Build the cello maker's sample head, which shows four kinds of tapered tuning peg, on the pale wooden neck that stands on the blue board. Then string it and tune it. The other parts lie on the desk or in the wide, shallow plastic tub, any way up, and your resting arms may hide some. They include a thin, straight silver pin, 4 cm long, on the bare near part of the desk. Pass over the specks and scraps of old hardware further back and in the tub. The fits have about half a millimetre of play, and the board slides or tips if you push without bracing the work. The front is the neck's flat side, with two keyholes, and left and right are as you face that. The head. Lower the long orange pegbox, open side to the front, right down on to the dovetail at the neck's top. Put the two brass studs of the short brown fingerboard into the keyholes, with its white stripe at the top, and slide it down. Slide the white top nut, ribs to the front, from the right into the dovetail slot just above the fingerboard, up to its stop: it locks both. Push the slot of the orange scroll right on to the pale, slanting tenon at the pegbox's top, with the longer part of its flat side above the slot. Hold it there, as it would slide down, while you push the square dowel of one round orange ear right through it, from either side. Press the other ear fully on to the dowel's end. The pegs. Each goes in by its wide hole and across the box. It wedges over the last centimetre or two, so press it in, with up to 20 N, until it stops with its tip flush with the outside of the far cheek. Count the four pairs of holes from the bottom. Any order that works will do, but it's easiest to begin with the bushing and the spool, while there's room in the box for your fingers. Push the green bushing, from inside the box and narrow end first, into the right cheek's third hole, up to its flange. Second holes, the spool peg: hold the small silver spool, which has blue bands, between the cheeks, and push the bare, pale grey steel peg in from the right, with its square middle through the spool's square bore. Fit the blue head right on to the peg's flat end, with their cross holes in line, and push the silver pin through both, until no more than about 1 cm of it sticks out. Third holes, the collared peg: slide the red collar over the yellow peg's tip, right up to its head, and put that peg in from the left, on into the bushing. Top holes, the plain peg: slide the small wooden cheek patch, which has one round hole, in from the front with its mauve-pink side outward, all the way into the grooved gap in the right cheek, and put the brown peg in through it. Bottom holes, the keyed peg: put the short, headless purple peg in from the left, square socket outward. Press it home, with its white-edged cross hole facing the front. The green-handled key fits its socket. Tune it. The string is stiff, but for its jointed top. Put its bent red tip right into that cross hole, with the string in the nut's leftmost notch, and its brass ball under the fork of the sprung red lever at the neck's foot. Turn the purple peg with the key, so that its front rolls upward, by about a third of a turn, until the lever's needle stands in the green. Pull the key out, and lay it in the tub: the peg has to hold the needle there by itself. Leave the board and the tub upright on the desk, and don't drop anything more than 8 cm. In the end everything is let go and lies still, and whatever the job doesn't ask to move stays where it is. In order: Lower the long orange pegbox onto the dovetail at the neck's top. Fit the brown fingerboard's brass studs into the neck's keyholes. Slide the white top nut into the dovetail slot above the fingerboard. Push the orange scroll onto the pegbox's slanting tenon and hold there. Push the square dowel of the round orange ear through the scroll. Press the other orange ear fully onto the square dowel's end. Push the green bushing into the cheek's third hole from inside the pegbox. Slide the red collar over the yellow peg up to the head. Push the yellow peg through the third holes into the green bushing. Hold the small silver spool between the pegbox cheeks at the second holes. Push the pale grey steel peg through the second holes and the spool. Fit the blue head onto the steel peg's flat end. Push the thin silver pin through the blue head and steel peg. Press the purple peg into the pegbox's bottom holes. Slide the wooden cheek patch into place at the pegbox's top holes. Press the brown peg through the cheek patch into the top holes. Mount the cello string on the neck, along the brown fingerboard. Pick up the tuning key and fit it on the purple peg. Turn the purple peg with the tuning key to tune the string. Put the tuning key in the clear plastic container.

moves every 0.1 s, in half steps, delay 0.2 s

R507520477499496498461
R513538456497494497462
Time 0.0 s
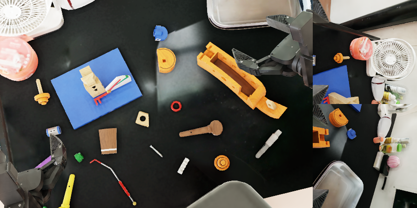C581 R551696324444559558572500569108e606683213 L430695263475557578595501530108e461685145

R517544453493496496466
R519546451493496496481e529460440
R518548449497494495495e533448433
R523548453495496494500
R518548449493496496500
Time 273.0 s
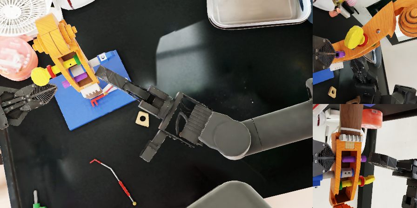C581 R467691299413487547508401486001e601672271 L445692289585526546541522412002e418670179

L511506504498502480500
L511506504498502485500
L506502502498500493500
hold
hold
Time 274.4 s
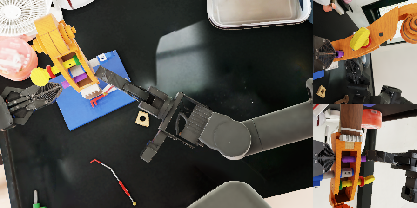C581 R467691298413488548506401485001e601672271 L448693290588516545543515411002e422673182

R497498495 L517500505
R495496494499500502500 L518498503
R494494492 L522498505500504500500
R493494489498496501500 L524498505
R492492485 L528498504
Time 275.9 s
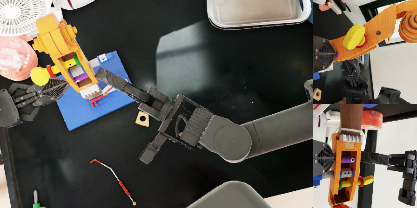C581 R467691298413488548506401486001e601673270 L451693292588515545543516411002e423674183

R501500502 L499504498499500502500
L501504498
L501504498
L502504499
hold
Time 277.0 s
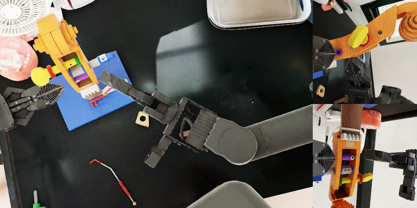C581 R472690295413487547507401485001e606670269 L447693288589516544541517410002e421673181

R577508509 L503502463513508521540
R553506510 L508500475510506514539
R552504514 L513500477508504515520
R566500516 L521506471508504521509
R567504520 L522502469509506519500
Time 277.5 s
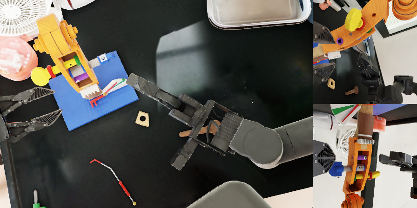C581 R486690294413487547507401486001e617663268 L448693281588524540533530410046e419671175

R566502518 L526506470502502520500
R571500520 L528508471499500523500
R569504521 L528506471499500523500
R567502520 L528510477495500522500
R572500518 L532514478490498524500
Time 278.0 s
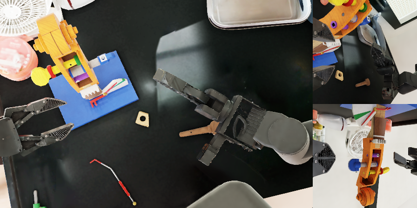C581 R503690298413487548507401486001e626652268 L454695274582540540525538411048e415666166

R568502519 L529510482492498520500
R538504514 L536512484489500524500
R514502509 L540520487484500531500
R506502506 L546516493484506531500
R506502508 L544516499484506531500
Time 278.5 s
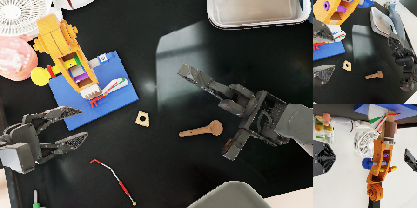C581 R514690300413488548506401486001e631643267 L462700270570562536518532407048e412661163

R504502507 L544516505486508531500
R504502507 L548514508486512531500
R505502506 L546516512487514529500
R503502503 L545516516489514530500
R503502503 L541518515490516533500
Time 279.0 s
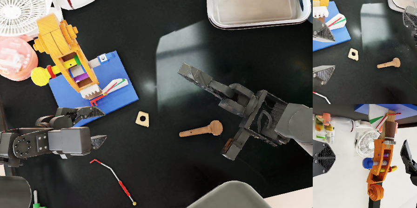C581 R514690300413487548506401485001e632643267 L472707270550584520504521402048e413663177

L543518515491518531500
L540520519493518531500
L536522519493516531500
L522512511496510520500e505472566
L517510512497510518500e500464561
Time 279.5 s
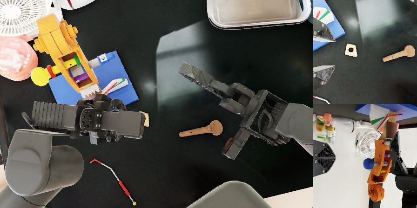C581 R514690300413488548506401485001e632642267 L480712273529595508487512402048e417665197

L512512514497512522500
L521512513496512520500
L510508507496506511500
L506506508499506510500e500464540
L506506508499506510500e499456544
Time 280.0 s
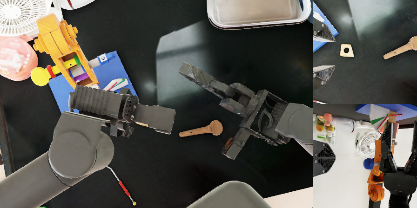C581 R514690300413488548506401485001e632642267 L486715275514599503476506403048e421660213

L505502512500506513500
L505504510501506511500
L506506508499506510500
L506506508499504510500e510466536
L506504508500504508500e508460536
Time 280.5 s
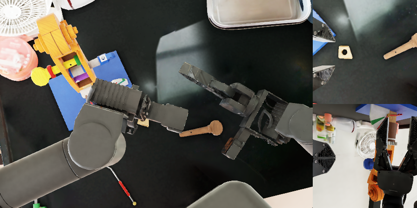C581 R514690300413488548506401485001e632642267 L488717276505600501471502404048e423653221

L498498508500504506500
L496498505
hold
hold
hold
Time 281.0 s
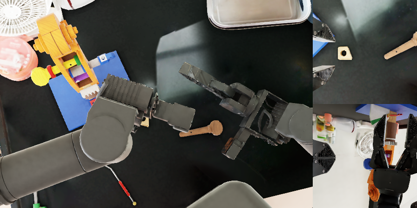C581 R514690300413488549506401485001e632642267 L489718277501600500469501405048e424650226

L506522500
L513540498
L512536493
L508532494e508500509
L506530500e506496508
L501522498
L500518500
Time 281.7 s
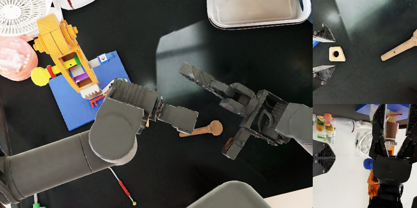C581 R514690300413488549506401485001e632642267 L492726277501600500468501405048e426651226

L500520500
L501520498
L501510498
L502510501
L502514501
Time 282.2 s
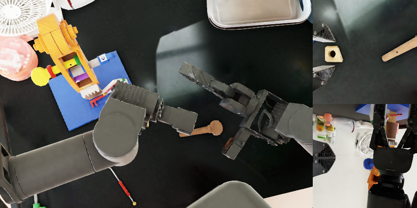C581 R514690300413488549506401485001e632642267 L491730277501600500469501405048e427652226

L501516498
L501514498
L500508500502498501460
L500504500502500501460
L502502499500500500460
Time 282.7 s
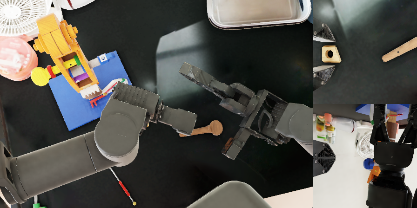C581 R514690300413488549506401485001e632642267 L491733277501600501469501405040e427653226

L502500499500500500468
L502500499500500500468
L501500498500500500468
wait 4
R495516482504504487521 L500478500
R492534464510506474521 L500456500
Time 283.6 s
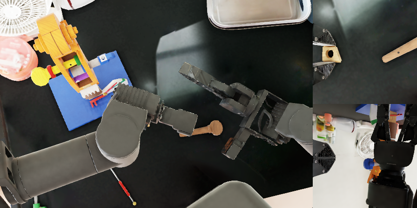C581 R514690300413488549506401485001e632643267 L492733277501600501469501405033e427653226

R489534455509504471516 L507444517506504494490
R492530464509506471506 L513446525512508489490
R492522470511506472500 L518448531517510484490
R491522468511506472500 L524448532520510481490
R494520473511506472500 L526450537522512477490
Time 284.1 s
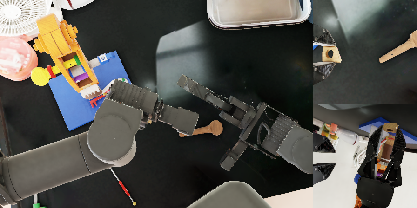C581 R513698293415505553478406474021e631647265 L494722280507599507465509407033e424651225

R495520475511506472500 L531452537522514477490
R498512487507504483500 L516470524514508488490
R498504493 L515474519512508487490
L518472522515510484490
L515470526515508486490
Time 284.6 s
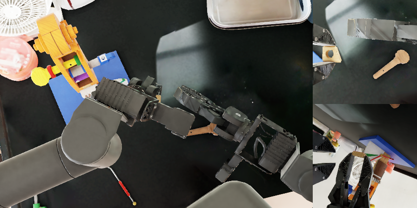C581 R512702289420516557460414469021e630650264 L500712287524595521459529414033e420650220

L510482514507504492490e493492496
L509484511506504494490
L506482514508504494490
L506484514507504492490
L507486512506504494490
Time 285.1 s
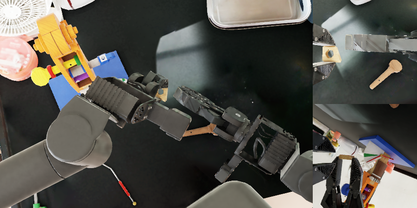C581 R512702289420516557460414469021e630651264 L503707291533590527457540419033e418650218

L503490511506502495490
L505488510506502495490
L503488509506502495490
L505490510504502495490
L502494507
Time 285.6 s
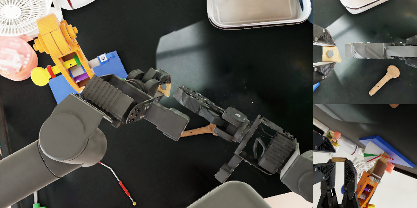C581 R512702289420516557460414469021e630651264 L505705293538587530457546422033e417650217

L500496506
L499498504
L499498502
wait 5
R487502509498498499500
R474504515
R479498514
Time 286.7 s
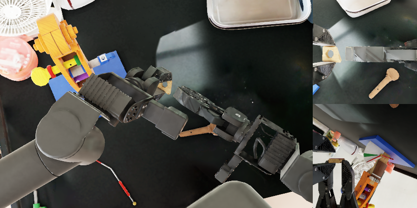C581 R512702289419517557460414469021e630651264 L505703294540586531457547423033e416650216

R481498513499498502500
R481504513
R484498512
R487498509
R486500510
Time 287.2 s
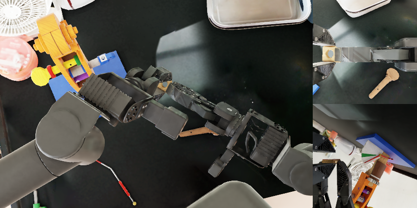C581 R507703292419517556461413470021e628652265 L505703294540586531457547423033e416650216

R486500510
R489500509
R489502509
R487502509
R489500509
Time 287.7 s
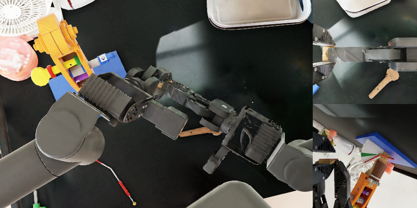C581 R505704294419517556461413470021e626654266 L505703294540586531457547423033e416650216

R494498506500500500478
R497498503500500500478
R498498499500500500485
R499500502500500500490
R499500502500500500490
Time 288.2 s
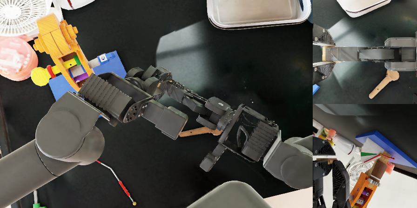C581 R503704295419517556461413469010e625655266 L505704294540586531457547423033e416650216

R499500502500500500490
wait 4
L500500500502500501514
L500500500502500501510
L502500501501502498508
hold
hold
